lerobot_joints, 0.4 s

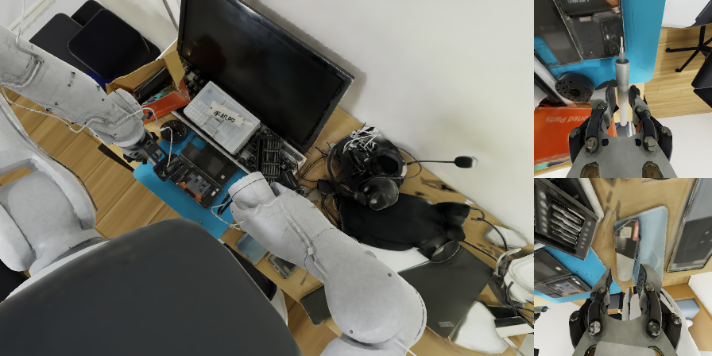R joints 14 -105 -42 -88 125 46 -20, 256 83 40, 0 -1 -100, -16 -99 0, 44. L joints 111 21 -58 -127 58 -18 -24, 140 401 50, -5 -4 -100, -100 -8 6, 18. Camera 203 -11 1010, 14 16 -98, 75 -66 0
{"right_j1.pos": 13.5, "right_j2.pos": -104.9, "right_j3.pos": -41.7, "right_j4.pos": -87.9, "right_j5.pos": 125.1, "right_j6.pos": 46.4, "right_j7.pos": -19.5, "right_grip.pos": 36, "left_j1.pos": 111.3, "left_j2.pos": 20.5, "left_j3.pos": -58.1, "left_j4.pos": -127.2, "left_j5.pos": 58.3, "left_j6.pos": -17.7, "left_j7.pos": -23.5, "left_grip.pos": 15}

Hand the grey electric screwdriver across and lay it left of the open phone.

{"right_j1.pos": 13.8, "right_j2.pos": -105.1, "right_j3.pos": -42.0, "right_j4.pos": -87.9, "right_j5.pos": 125.3, "right_j6.pos": 46.1, "right_j7.pos": -19.2, "right_grip.pos": 36, "left_j1.pos": 112.6, "left_j2.pos": 22.1, "left_j3.pos": -54.8, "left_j4.pos": -128.4, "left_j5.pos": 66.1, "left_j6.pos": -14.1, "left_j7.pos": -22.7, "left_grip.pos": 0}
